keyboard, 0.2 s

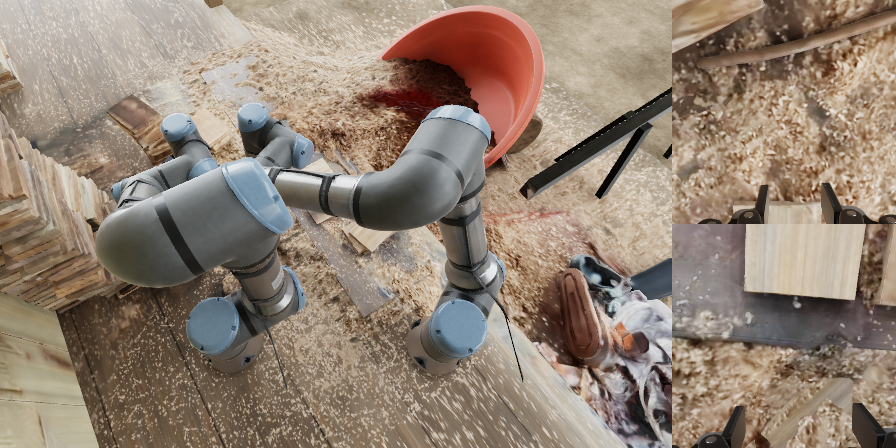R -192 927 620, -3 100 -2, 63 0 -78, 78. L -340 929 592, 4 100 0, 10 -1 99, 42. Camera 984, 2 88 48, 100 -2 0

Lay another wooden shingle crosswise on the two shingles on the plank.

R> d5 s4 L> d6 s4
